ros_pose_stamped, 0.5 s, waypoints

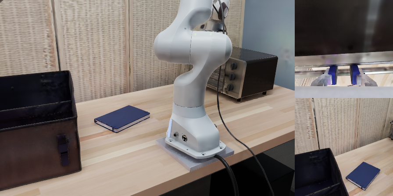R 422 -458 213, -2 34 -94, -100 5 3, 21. Camera -722 610 549, 80 -48 -36, -52 -86 0
pose: {position: {x: 0.4216, y: -0.4582, z: 0.2134}, orientation: {x: -0.678, y: 0.715, z: 0.129, w: 0.111}}
gripper: {position: 0.0211}

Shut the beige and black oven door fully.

pose: {position: {x: 0.4328, y: -0.4697, z: 0.2207}, orientation: {x: -0.676, y: 0.697, z: 0.168, w: 0.173}}
gripper: {position: 0.0219}
